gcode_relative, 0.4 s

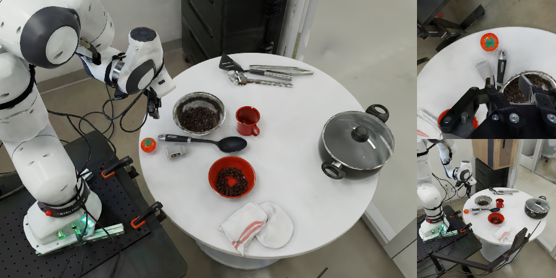R 375 154 207, 1 2 -100, 64 77 2, 44. Camera 48 -615 1272, 32 45 -83, 82 -57 0

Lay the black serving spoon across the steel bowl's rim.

G91 G1 X4.6 Y6.3 Z-29.1 A-1.3 B-0.4 C-1.8 S45.1
